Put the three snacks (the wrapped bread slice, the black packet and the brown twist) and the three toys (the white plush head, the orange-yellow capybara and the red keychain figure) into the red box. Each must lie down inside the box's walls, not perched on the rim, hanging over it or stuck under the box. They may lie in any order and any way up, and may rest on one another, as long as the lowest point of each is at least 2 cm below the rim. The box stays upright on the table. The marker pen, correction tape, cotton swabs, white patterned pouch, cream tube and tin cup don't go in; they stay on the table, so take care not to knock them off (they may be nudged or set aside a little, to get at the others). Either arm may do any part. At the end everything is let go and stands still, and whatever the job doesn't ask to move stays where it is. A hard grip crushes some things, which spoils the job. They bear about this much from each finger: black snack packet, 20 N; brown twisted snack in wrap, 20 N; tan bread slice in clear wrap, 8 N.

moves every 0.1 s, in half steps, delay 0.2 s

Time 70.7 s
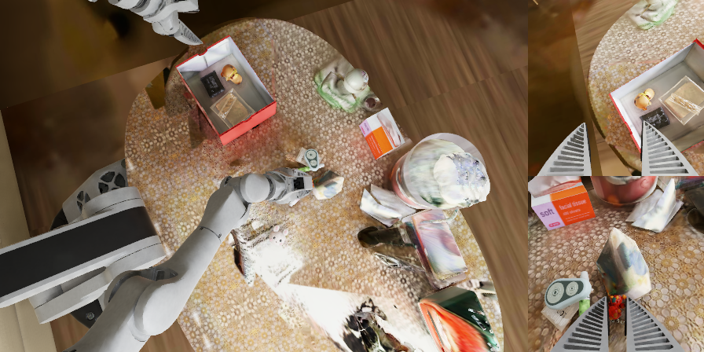C581 R541777290558580515510511401024e442661225 L459723391533590528510526404075e369588369

R500498500
R500494500
R499496498
hold
hold
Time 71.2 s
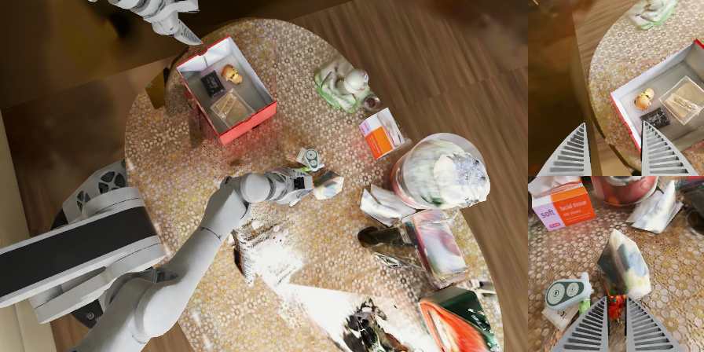C581 R541776290558580515510511401024e442661224 L459723391533590528510526404075e369588369

hold
hold
hold
hold
hold
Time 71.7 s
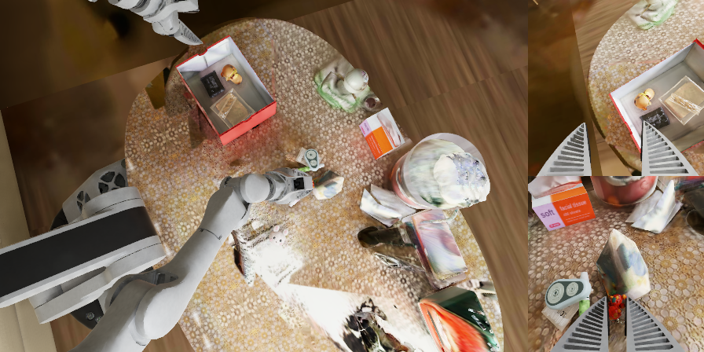C581 R541776290558580515510511401024e442662223 L459723391533590528510526404075e369588369

R492482503
R486464505
R471438522504492492500
R458420534508486481500
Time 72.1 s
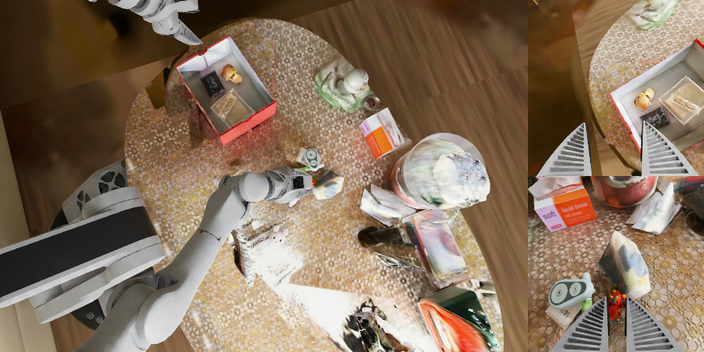C581 R540773291558580515510511401024e442663219 L459723391533590528510526404075e369588369

R448416544509482476500
R448420547509484476500
R450420553510484477500
R448420557510484477500
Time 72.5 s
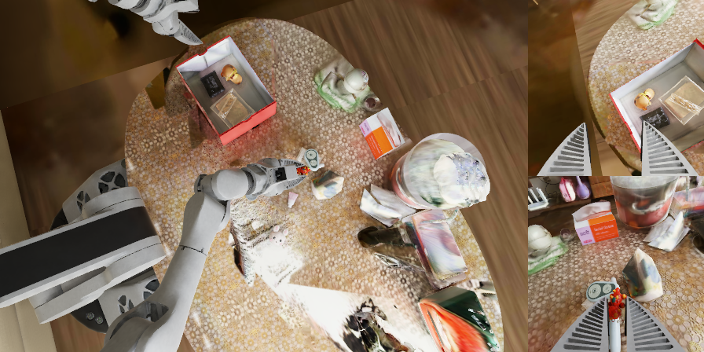C581 R532757298566571524521514403024e439670205 L459723391533590528510526404075e369588369

R449420559510484477500e464514482
R450422560510484477500e460514490
R440428563510484480500
R439426569512482479500
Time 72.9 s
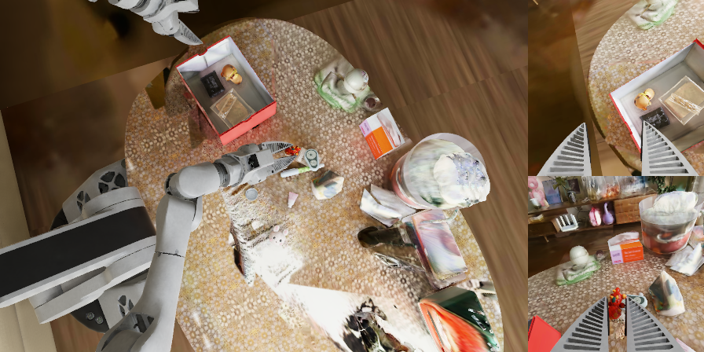C581 R523740310574557536534516407024e434672199 L459723391533590528510526404075e369588369

R467452540508490487500
R490484513e485504504
R498496504e488502504
R492500506
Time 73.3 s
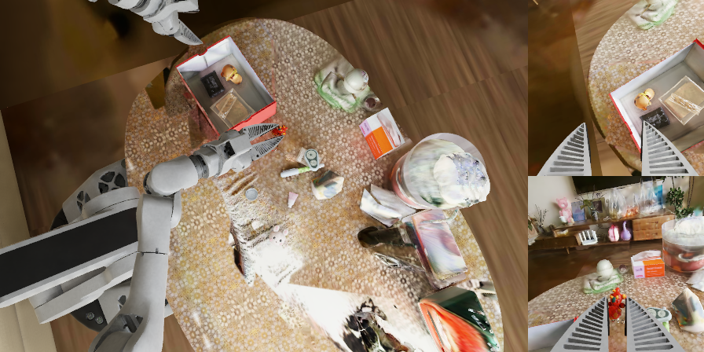C581 R514729319576547545543516411024e430673197 L459723391533590528510526404075e369588369

R496498505
R496498505
R498498504
R500498503
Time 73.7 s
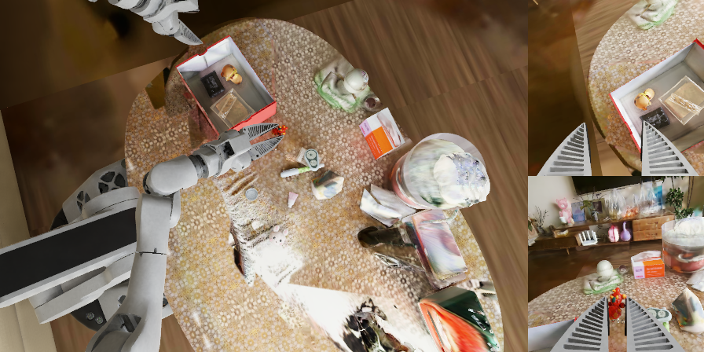C581 R514729319576547546543516411024e429674198 L459723391533590528510526404075e369588369

hold
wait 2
R497502512499496498500e500500507
R484510545494486495500e504496522
R465522587488470491500e510492543
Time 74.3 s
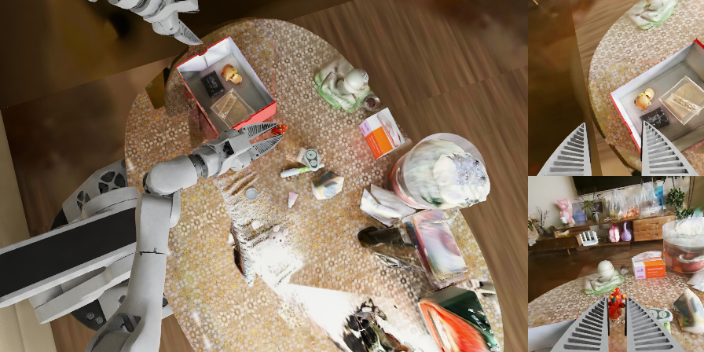C581 R513729320576546546544516412024e429674199 L459723391533590528510526404075e369588369

R452530619483456488500e515486559
R436546631476448488500e517478572
R422562626469442489500e520472583
R422572606465440487500e519466586
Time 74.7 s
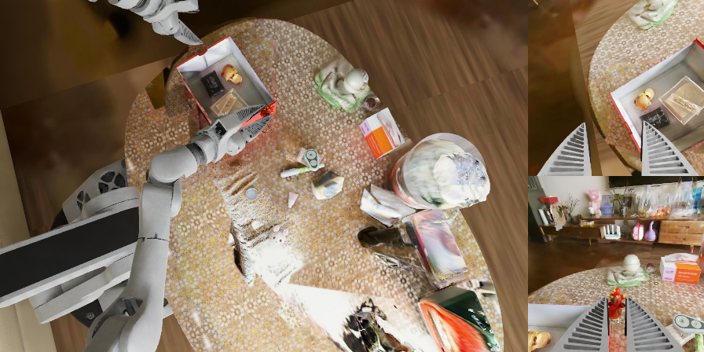C581 R506734335568546557561507421024e430672205 L459723391533590528510526404075e369588369

R431580575462442489500e515460584
R446578541458450491500e512458579
R464570509458458491500e509458571
R486552491464468492500e507460560
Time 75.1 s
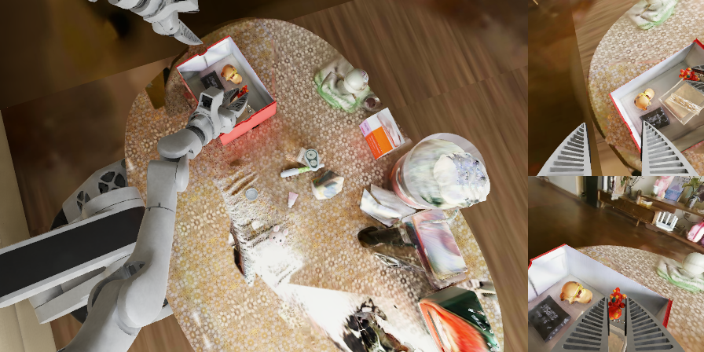C581 R486754356541561568590483461024e433665222 L459723391533590528510526404075e369588369

R500536483471478495500e505468544
R506516488482488496500e502478529
R509500498493496498500e501490512
R506498501
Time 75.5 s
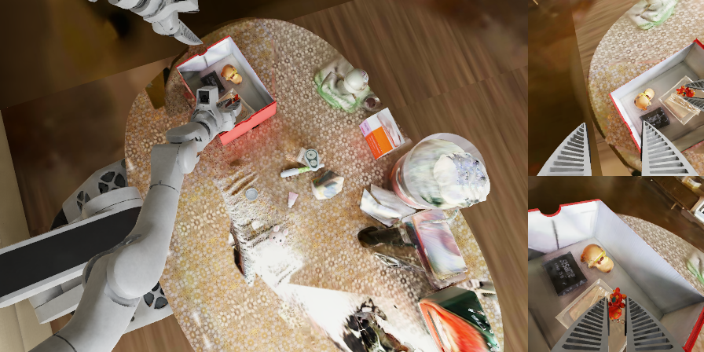C581 R482765354530575559595473486024e434659233 L459723391533590528510526404075e369588369

R504496502
R501496502
hold
hold
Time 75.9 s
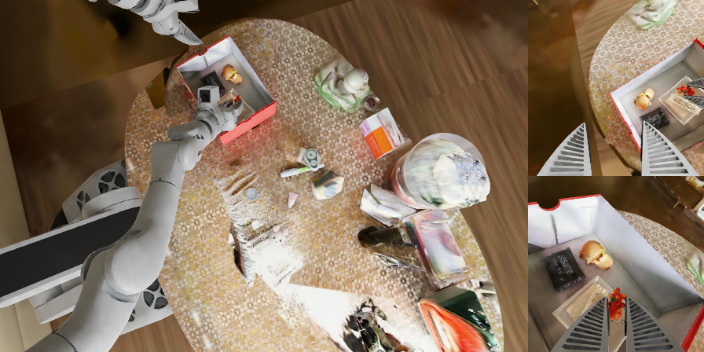C581 R482765353530576558595472488024e434658234 L459723391533590528510526404075e369588369

hold
hold
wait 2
R500500500500500500516
R500500500500500500516
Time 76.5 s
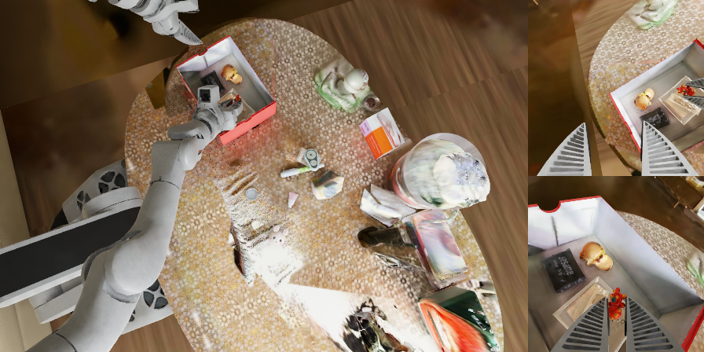C581 R483765354530576558595472488024e434658234 L459723391533590528510526404075e369588369

R500500500500500500510
hold
hold
hold
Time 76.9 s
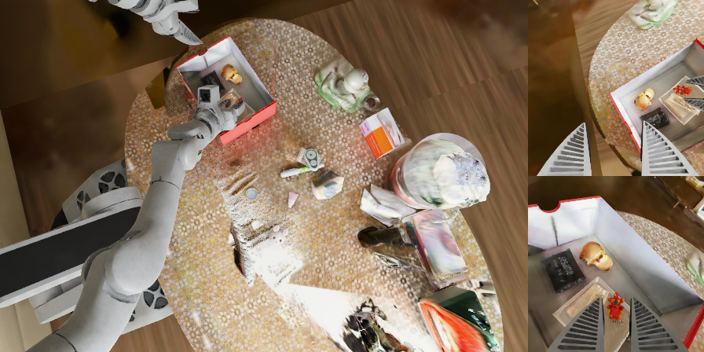C581 R483765354530576558595472488039e435658233 L459723391533590528510526404075e369588369

hold
R499472488
R498446477
R509434458
R515434446
R519434443500502500530
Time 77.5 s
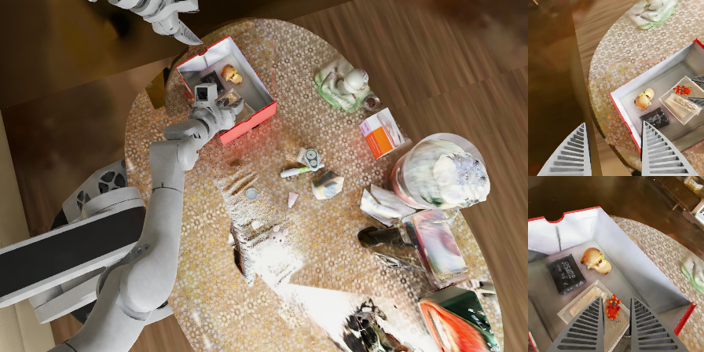C581 R482757351530575559595472488039e441660226 L459723391533590528510526404075e369588369

R523438440500502500530
R523442438500500500515
R527444437
R520470460
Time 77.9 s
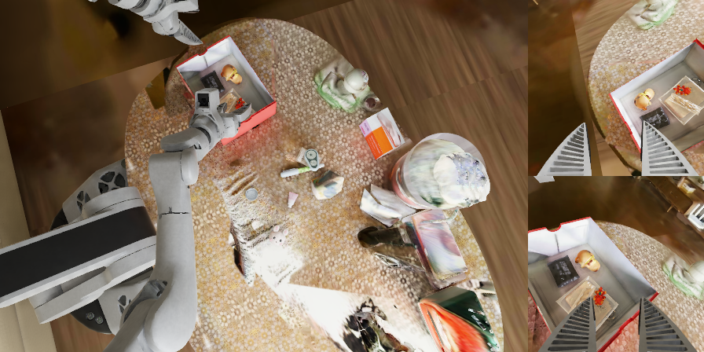C581 R485744343530575559595472487066e450662213 L459723391533590528510526404075e369588369

R508494484
hold
hold
hold
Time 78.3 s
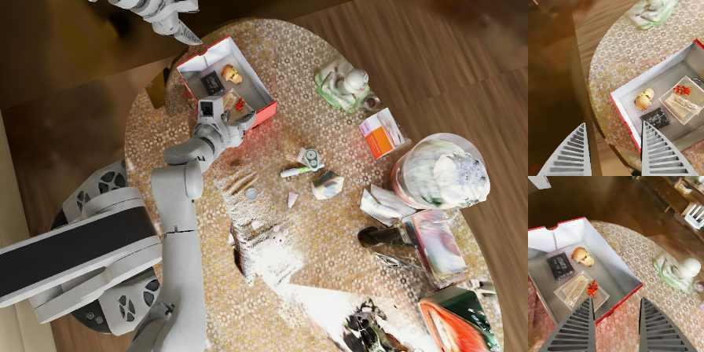C581 R488737335530575559595472488067e455661205 L459723391533590528510526404075e369588369

hold
R521528462492504506500e506498491
R567590359473516518500e525490464
R611642236453532531500e543478430
R589590305467524520500e533482450
R584568273466530525500e535474441
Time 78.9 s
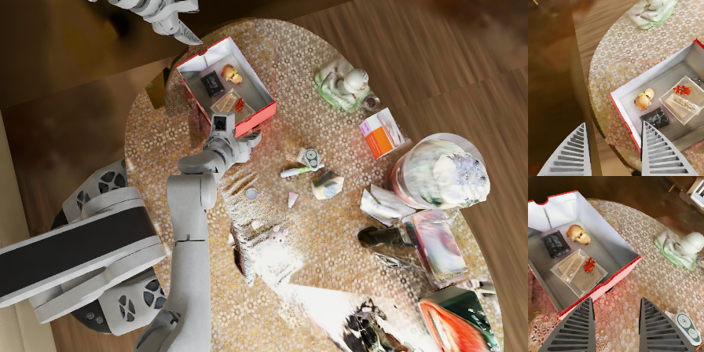C581 R495750316526585547597480484067e457660200 L459723391533590528510526404075e369588369

R569566207463544541500e541462421
R564538286471532522500e527472442
R539510335482528519500e519474453
R516500372488526521500e517476460
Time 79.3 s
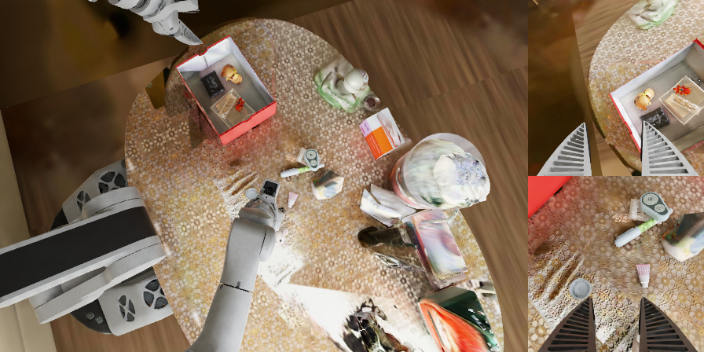C581 R510765267514597519593494464067e464655187 L459723391533590528510526404075e369588369

R523498415490514507500e511484474
R510496483
R504496502
R504498502
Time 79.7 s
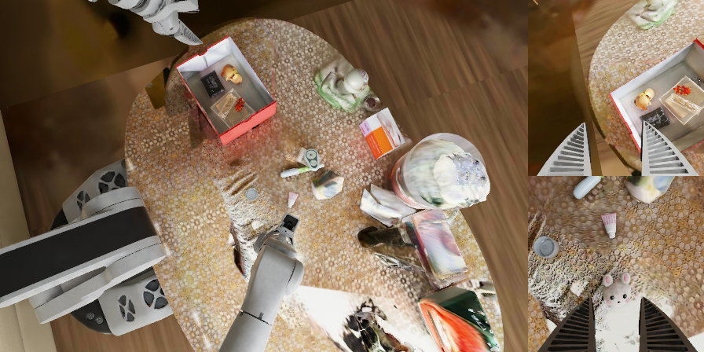C581 R513766246506599510588500453067e467652181 L459723391533590528510526404075e369588369

R502498503
R502498503
hold
hold
hold
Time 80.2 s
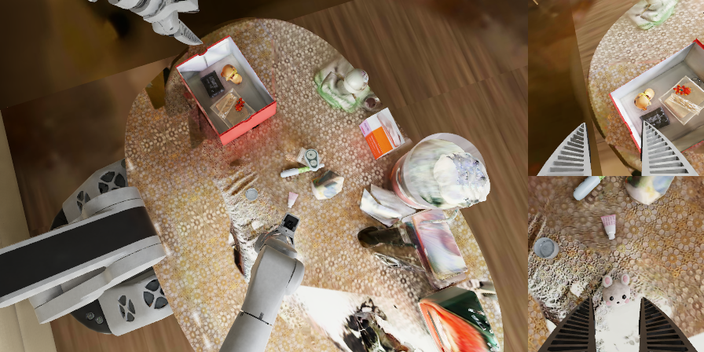C581 R513766246506599510588499453067e467652181 L459723391533590528510526404075e369588369

R502526506502496499500e499504508
R504572509499484496500e494510525
R510576510499480496500e494510532
R509532516500490497500e498504521
R508504511
R504498505
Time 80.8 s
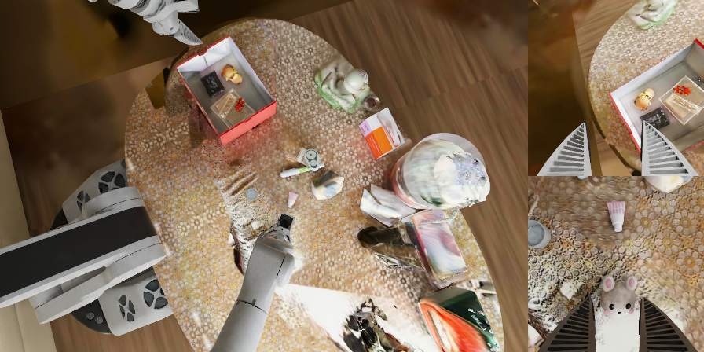C581 R513777246507599510592498461067e466653184 L459723391533590528510526404075e369588369

hold
hold
R501500502500500500464
R501500502500500500464
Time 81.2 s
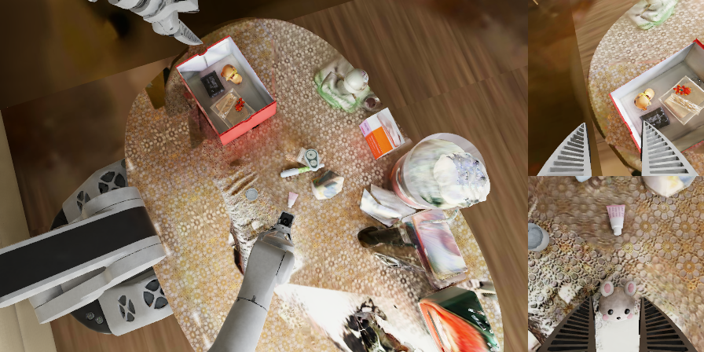C581 R514778247507599510592497462067e466653185 L459723391533590528510526404075e369588369

R501500502500500500483
R500500500500500500492
R500500500500500500492
R500500500500500500492
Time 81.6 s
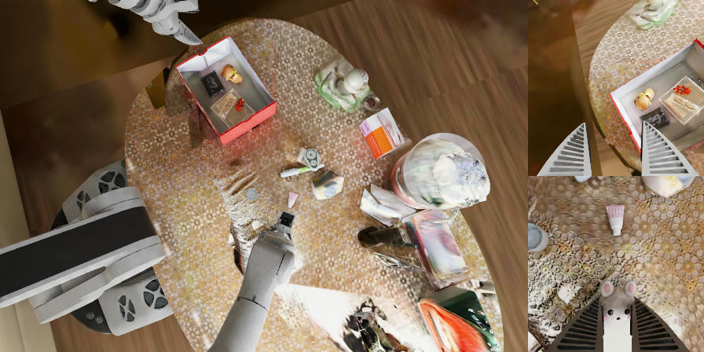C581 R514777247507599510592497462040e466653185 L459723391533590528510526404075e369588369

R500480500
R499460498
R504442495
R502432493
R505428494
R506428495e526464475
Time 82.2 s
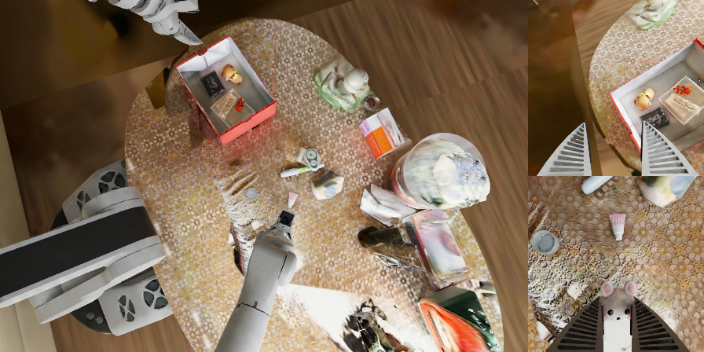C581 R513769248507599510592497462040e468651182 L459723391533590528510526404075e369588369

R506456495e521470484
R518480497
R505498496
hold
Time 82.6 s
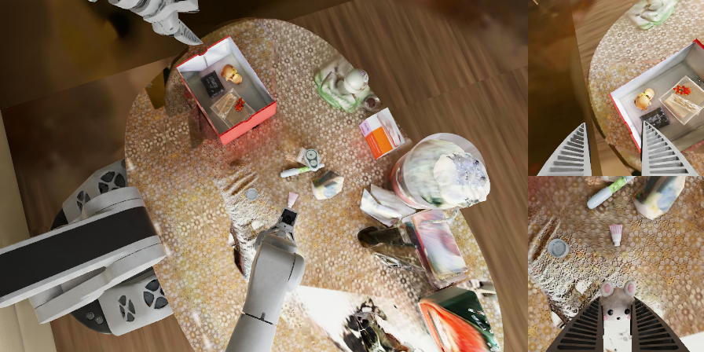C581 R514758248507599510592497462040e471646179 L459723391533590528510526404075e369588369

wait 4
R501502514502498499490e500502503
R500506560509492496490e497510520
R501508624519482488490e490522543
R486506684525474484490e482532566
